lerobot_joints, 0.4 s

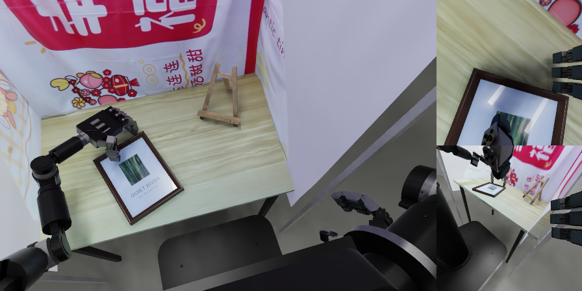R joints 47 -77 -148 -98 74 -113 -23, 74 -303 254, 35 72 -60, -42 69 59, 114, tips -111 -40 144, -161 -173 131, -136 -195 131, -109 -214 123. L joints -105 -65 -116 56 -78 -61 -81, 588 296 51, -20 26 -94, 96 -15 -24, 114, tips -112 42 144, -161 175 130, -136 197 129, -109 215 122. Camera 11 40 1060, 43 -12 -90, -26 -97 0
{"right_j1.pos": 47.5, "right_j2.pos": -76.6, "right_j3.pos": -147.7, "right_j4.pos": -98.3, "right_j5.pos": 74.4, "right_j6.pos": -112.9, "right_j7.pos": -22.6, "right_grip.pos": 100, "right_thumb_x.pos": -111.4, "right_thumb_y.pos": -40.2, "right_thumb_z.pos": 144.4, "right_index_x.pos": -160.6, "right_index_y.pos": -172.6, "right_index_z.pos": 131.3, "right_middle_x.pos": -135.8, "right_middle_y.pos": -195.1, "right_middle_z.pos": 130.8, "right_ring_x.pos": -109.1, "right_ring_y.pos": -214.0, "right_ring_z.pos": 123.1, "left_j1.pos": -105.1, "left_j2.pos": -65.5, "left_j3.pos": -116.5, "left_j4.pos": 56.0, "left_j5.pos": -78.3, "left_j6.pos": -61.2, "left_j7.pos": -80.6, "left_grip.pos": 100, "left_thumb_x.pos": -111.8, "left_thumb_y.pos": 41.6, "left_thumb_z.pos": 143.9, "left_index_x.pos": -161.0, "left_index_y.pos": 174.6, "left_index_z.pos": 130.0, "left_middle_x.pos": -136.1, "left_middle_y.pos": 197.0, "left_middle_z.pos": 129.5, "left_ring_x.pos": -108.9, "left_ring_y.pos": 215.1, "left_ring_z.pos": 121.6}

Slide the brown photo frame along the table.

{"right_j1.pos": 55.6, "right_j2.pos": -84.2, "right_j3.pos": -142.3, "right_j4.pos": -100.5, "right_j5.pos": 86.4, "right_j6.pos": -92.5, "right_j7.pos": -27.8, "right_grip.pos": 100, "right_thumb_x.pos": -111.8, "right_thumb_y.pos": -40.3, "right_thumb_z.pos": 144.3, "right_index_x.pos": -160.9, "right_index_y.pos": -173.0, "right_index_z.pos": 131.1, "right_middle_x.pos": -135.8, "right_middle_y.pos": -195.2, "right_middle_z.pos": 130.8, "right_ring_x.pos": -109.2, "right_ring_y.pos": -214.1, "right_ring_z.pos": 123.0, "left_j1.pos": -102.1, "left_j2.pos": -66.7, "left_j3.pos": -113.9, "left_j4.pos": 61.5, "left_j5.pos": -78.5, "left_j6.pos": -66.1, "left_j7.pos": -81.5, "left_grip.pos": 100, "left_thumb_x.pos": -111.5, "left_thumb_y.pos": 41.5, "left_thumb_z.pos": 144.0, "left_index_x.pos": -160.6, "left_index_y.pos": 174.1, "left_index_z.pos": 130.3, "left_middle_x.pos": -135.4, "left_middle_y.pos": 196.2, "left_middle_z.pos": 129.8, "left_ring_x.pos": -108.7, "left_ring_y.pos": 214.9, "left_ring_z.pos": 121.7}
